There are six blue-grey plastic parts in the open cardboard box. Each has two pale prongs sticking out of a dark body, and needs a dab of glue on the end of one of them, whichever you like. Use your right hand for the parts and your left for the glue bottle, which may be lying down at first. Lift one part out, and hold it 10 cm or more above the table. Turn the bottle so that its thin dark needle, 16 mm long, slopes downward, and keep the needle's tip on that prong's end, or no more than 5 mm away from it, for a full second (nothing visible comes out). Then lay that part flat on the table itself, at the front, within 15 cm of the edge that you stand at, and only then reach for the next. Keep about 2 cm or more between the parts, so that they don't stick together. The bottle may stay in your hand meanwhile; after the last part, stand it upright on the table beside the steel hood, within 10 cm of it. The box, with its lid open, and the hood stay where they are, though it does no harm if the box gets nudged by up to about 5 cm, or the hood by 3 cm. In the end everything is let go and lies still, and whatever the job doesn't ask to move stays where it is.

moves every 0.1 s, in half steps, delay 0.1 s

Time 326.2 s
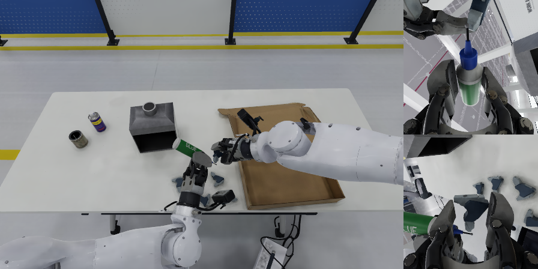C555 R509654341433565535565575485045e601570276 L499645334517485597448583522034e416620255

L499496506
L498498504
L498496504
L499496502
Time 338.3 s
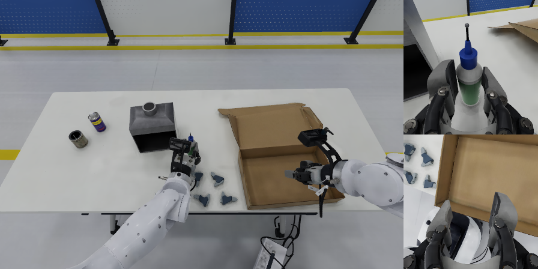C555 R565653323461579548591527530054e634569238 L489668363523515596597501477034e431635242

L496492509
L495492506
L495492506
L495492506
L495492506
L497494505
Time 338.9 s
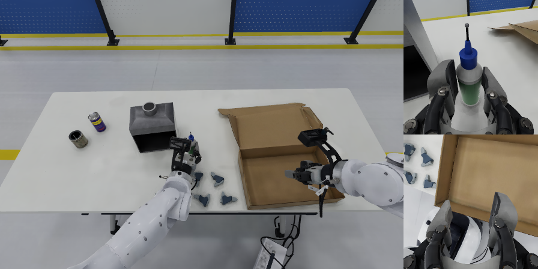C555 R565653323461579548591527530054e634569238 L489668364522515596597500477034e432635242

L498496504
hold
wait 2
L500502500
L500508500
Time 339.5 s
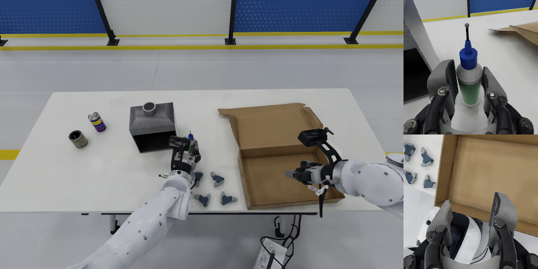C555 R565653323461579548591527530054e634569238 L489667365522515596597500477034e432635242

L500512500
L500512500
L500510500
L500510500
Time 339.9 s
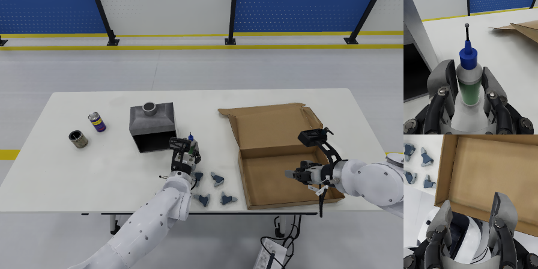C555 R565653323461579548591527530054e634569238 L489669365522515596597500477034e433635242

L500512500
L500512500
L500508500
L498508499
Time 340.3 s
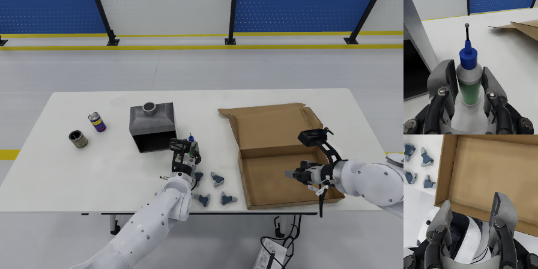C555 R565653323461579548591527530054e634569238 L489670365522514596597500477034e434635243

L500500500
hold
hold
hold
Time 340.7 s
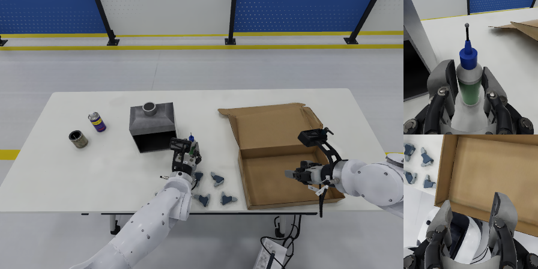C555 R565653323461579548591527530054e634569238 L489670365522514596597500477034e434635243

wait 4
L501502498502500501529
L500502500502500501529
L501504498500500500525
L501502498500500500508
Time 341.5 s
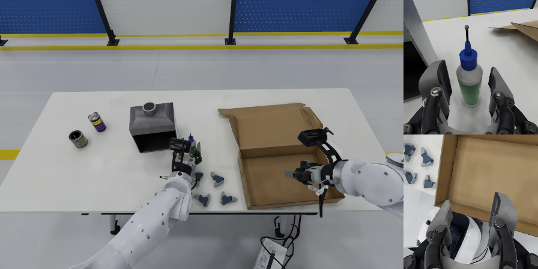C555 R565653323461579548591527530054e634569238 L489670365522514597597501478057e434635243

hold
hold
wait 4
L497500479
L492498456
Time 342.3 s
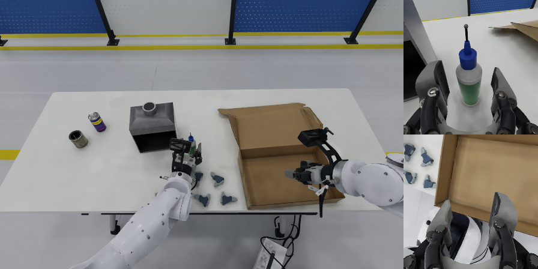C555 R565653323461579548591527530054e634569238 L489670365522513597598501478061e433635242

L485494438
L483488432
L475480435
L466474440498502499500
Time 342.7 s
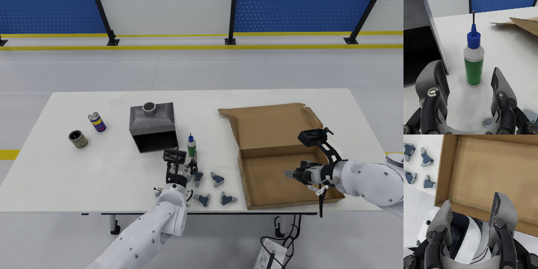C555 R565653323461579548591527530054e634569238 L485668353521514597598501478061e425636234

L471476458
L463470470
L451462473499500497500
L446462475
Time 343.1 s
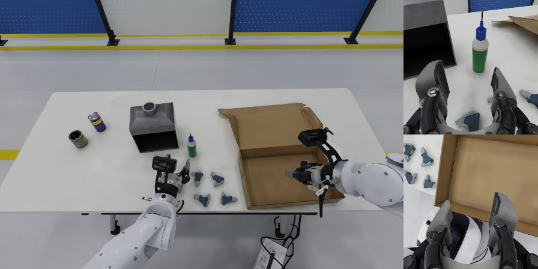C555 R565653323461579548591527530054e634569238 L478664345523515596597500477061e414634226

L436454468498500499500
L421446461
L414436458498500499500e424448445
L416438457e429440443
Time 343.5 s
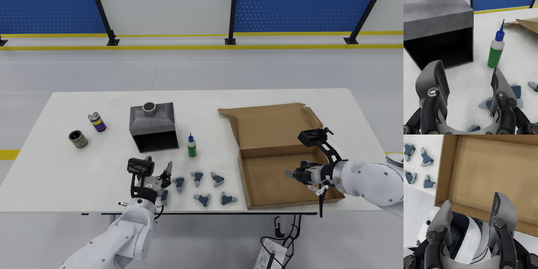C555 R565653323461579548591527530054e634569238 L464655337523517596597499477061e401627219

L447460476
L484482492
L500494500
L499496502
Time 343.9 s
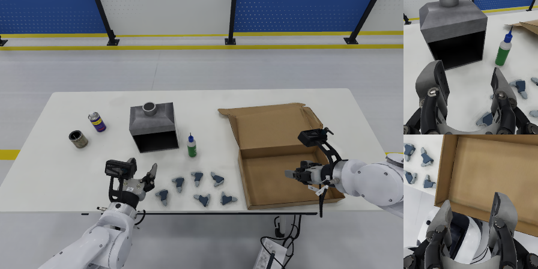C555 R565653323461579548591527530054e634569238 L455649333523517596597499477061e394620212

L497496501
L497496501
hold
hold
hold
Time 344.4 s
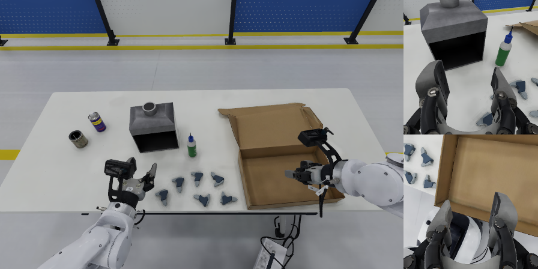C555 R565653323461579548591527530054e634569238 L455649333523517596597499477061e394620212

hold
hold
hold
hold
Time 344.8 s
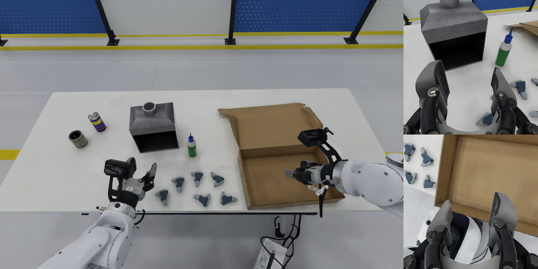C555 R565653323461579548591527530054e634569238 L455649333523517596597499477061e394620212

hold
hold
hold
hold
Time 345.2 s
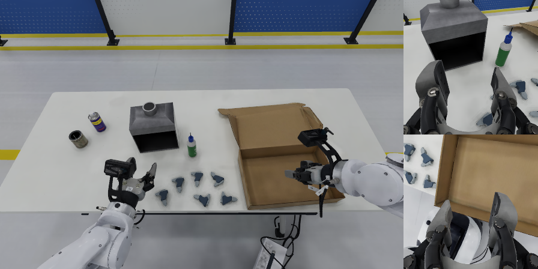C555 R565653323461579548591527530054e634569238 L455649333523517596597499477061e394620212

hold
hold
hold
hold
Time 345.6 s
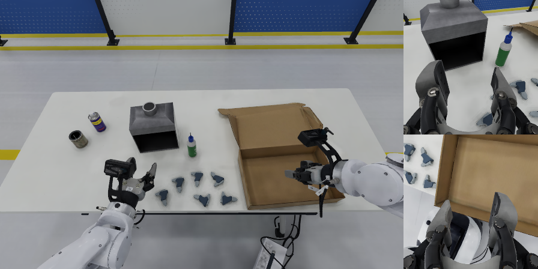C555 R565653323461579548591527530054e634569238 L455649333523517596597499477061e393620212

done
